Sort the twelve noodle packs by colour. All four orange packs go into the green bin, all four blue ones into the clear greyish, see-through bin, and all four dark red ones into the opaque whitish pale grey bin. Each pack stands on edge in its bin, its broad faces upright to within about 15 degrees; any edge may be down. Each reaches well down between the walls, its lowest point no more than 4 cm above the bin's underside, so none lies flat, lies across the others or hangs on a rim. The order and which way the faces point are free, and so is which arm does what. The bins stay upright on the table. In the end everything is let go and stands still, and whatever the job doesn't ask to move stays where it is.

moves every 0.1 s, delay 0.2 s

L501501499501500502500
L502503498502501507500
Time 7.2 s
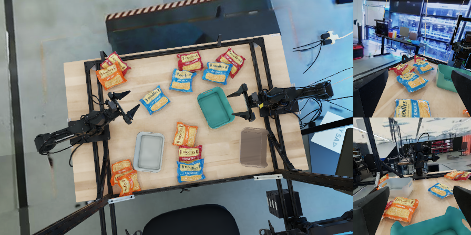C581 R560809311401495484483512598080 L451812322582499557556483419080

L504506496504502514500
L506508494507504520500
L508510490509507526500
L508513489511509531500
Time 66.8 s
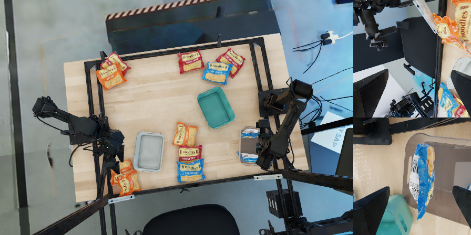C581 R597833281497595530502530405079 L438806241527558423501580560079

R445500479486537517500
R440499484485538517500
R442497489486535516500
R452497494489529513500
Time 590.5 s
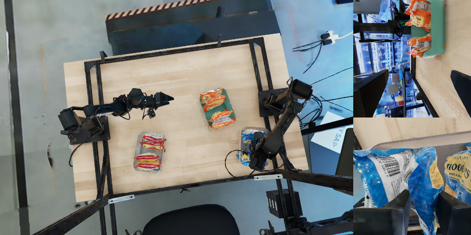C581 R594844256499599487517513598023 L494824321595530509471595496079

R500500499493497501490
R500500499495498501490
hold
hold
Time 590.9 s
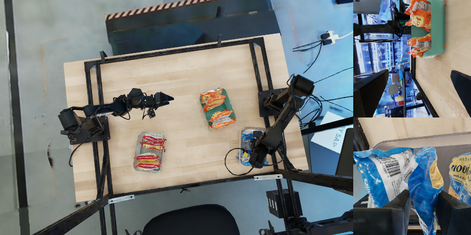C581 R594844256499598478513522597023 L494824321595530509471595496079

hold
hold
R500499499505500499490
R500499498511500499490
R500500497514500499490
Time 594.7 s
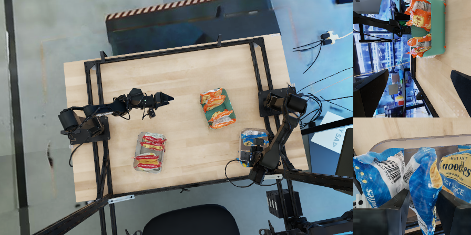C581 R594843254502600509513491599027 L494824321595530509471595496079

R500486500
R500486500
R500481500499500501513
R500477500498500501513
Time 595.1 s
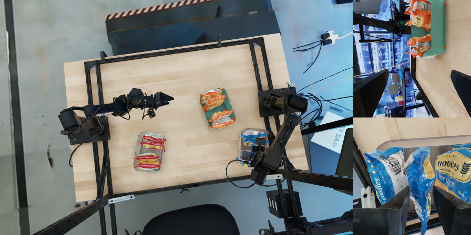C581 R594838254502600509513490599027 L494824321595530509471595496079

R500470501495501500528
R499465502494501500521
R500477501496500500512
R500493500
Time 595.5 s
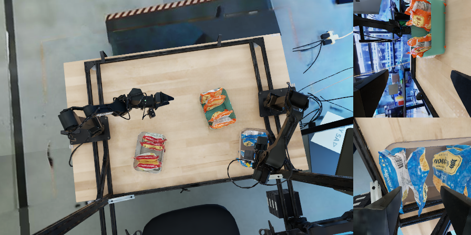C581 R594828253501600505514495599053 L494824321595530509471595496079

hold
hold
hold
hold
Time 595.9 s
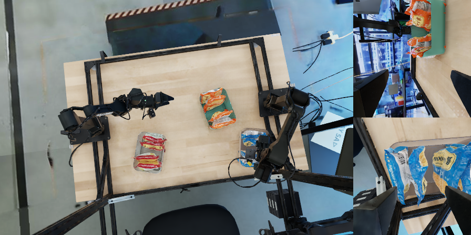C581 R594824253501600502513497599059 L494824321595530509471595496079

hold
hold
hold
hold
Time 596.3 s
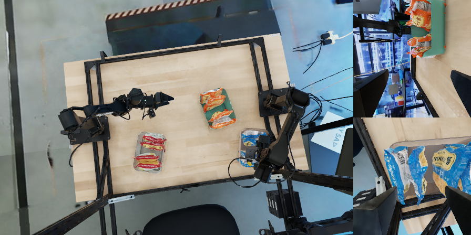C581 R594824253502600502513497599059 L494824321595530509471595496079

hold
hold
hold
hold
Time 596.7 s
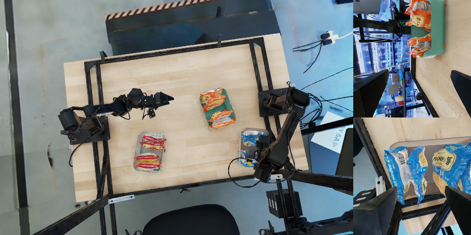C581 R594824253502600502513497599059 L494824321595530509471595496079

hold
hold
hold
hold
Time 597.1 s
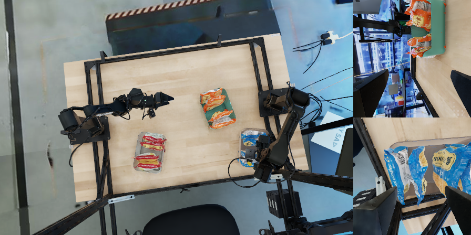C581 R594824253502600502513497599059 L494824321595530509471595496079

done
